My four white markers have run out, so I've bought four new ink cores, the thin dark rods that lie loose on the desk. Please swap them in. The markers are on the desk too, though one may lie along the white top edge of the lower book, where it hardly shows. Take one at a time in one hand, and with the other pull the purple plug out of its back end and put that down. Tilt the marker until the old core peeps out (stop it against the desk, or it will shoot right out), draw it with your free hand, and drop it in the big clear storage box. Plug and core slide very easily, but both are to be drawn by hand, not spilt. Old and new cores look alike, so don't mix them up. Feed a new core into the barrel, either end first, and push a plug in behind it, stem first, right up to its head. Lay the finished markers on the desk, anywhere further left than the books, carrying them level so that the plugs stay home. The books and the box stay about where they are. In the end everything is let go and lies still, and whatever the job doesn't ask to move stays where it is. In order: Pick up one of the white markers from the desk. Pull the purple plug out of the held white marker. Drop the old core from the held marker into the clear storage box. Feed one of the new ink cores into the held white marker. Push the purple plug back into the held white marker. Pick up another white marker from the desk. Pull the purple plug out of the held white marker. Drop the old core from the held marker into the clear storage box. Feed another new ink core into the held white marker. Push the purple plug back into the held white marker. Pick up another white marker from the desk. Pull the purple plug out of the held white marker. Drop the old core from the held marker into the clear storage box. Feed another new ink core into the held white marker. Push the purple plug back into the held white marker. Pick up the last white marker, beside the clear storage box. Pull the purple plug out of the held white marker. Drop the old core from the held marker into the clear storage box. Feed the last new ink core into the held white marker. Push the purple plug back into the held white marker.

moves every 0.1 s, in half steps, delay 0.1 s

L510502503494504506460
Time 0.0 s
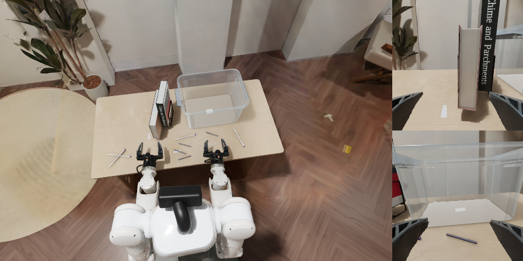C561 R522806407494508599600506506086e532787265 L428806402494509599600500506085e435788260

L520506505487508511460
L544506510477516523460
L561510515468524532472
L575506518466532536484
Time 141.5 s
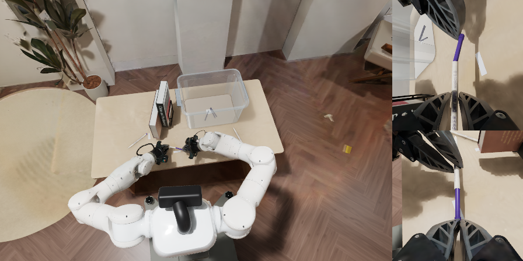C561 R473821397436576513520500598006e567733345 L452819401544561566489577437009e376753301

R494486504497500476494
R492488504499498482494
R492490504501498488494
R498496502
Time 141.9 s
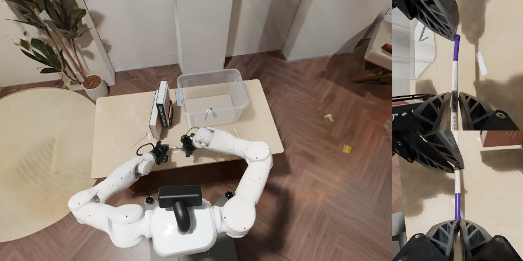C561 R472820397446583511519499598006e564729348 L452818401544561566489577437009e376753301

hold
hold
hold
R490500503
R482500505
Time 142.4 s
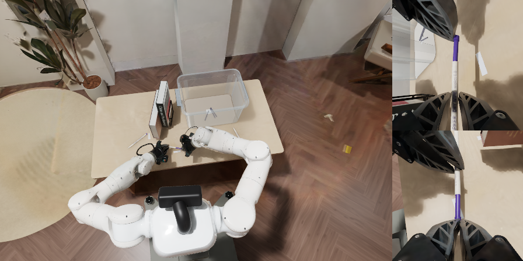C561 R472819397447584511519499598006e562728348 L452818401544561566489577437009e376753301

R472498506
R466498506
R470498506
R480500505
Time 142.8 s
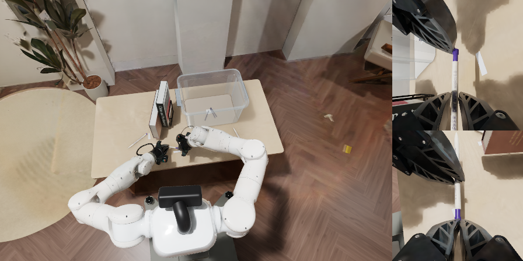C561 R466819398447584512519498598006e558729350 L452819401544561566489577437009e376753301

R488500503
R492500504
R494500502
R496500502
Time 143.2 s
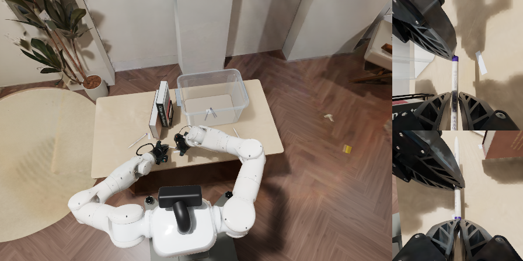C561 R464819398448584511519499598006e556729351 L452819401544561566489577437009e376753301

R498498502500500502526
R498498502500500502526
R498500500500500500519
hold
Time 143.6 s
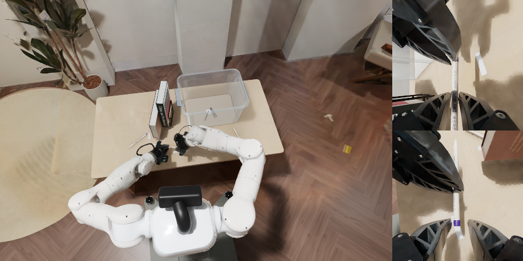C561 R464819399447584512519498598029e556729351 L452819401544561566489577437009e376753301

hold
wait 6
R506500500 L492500502
R514500499 L482502501498500500491
R540500498498506500493 L460504500488498501491
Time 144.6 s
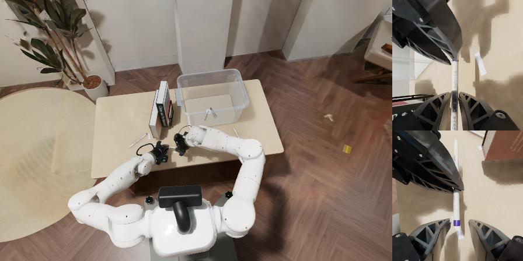C561 R464819398447584512519498598030e558729350 L451819401545561565489576436009e375752300

R562500497498510498493 L442506499480496505491
R594502503498518496495 L426502500472496506491
R612502504496526496500 L420504494462494506491
R630502509496534494500 L412502493458492508491
